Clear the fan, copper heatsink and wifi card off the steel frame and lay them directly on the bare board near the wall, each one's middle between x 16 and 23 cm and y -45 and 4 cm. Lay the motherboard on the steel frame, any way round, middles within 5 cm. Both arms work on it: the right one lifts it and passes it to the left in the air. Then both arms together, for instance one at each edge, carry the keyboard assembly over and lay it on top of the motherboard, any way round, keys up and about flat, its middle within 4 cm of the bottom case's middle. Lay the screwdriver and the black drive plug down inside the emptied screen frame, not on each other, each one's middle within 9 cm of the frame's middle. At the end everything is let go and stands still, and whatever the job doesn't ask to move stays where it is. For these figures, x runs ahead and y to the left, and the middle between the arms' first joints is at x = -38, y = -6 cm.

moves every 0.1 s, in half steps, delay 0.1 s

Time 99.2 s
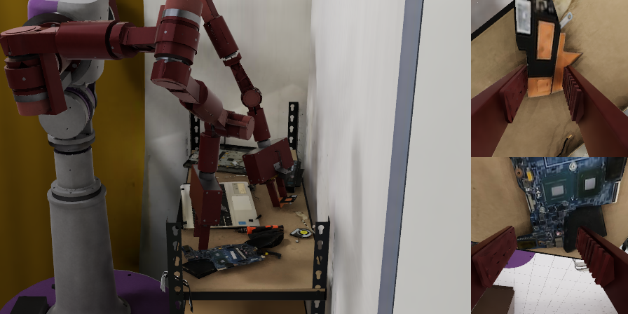C522 R479706620490599498522500402057e473578549 L533716693527594480440500420032e474567740

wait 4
L500500500500500498514
L502500500500500498514
L500500500500500500506
hold
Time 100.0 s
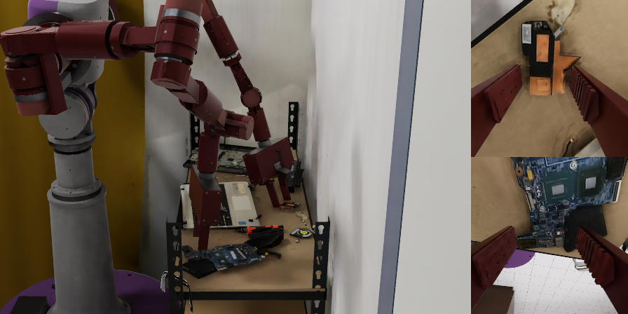C522 R479706620490600498522500402057e473578549 L534716693528594480440501420046e474567740

hold
hold
L498488502
L496476504
L484462528502504502500
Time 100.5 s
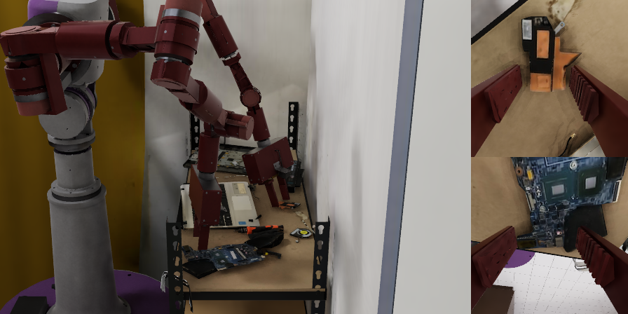C522 R479706620490600498522500402057e473578549 L533715694528594481440501420046e474565741

L472456550504510504500
L462466586508516506500
L452480612512522510500
L449488626514526512500
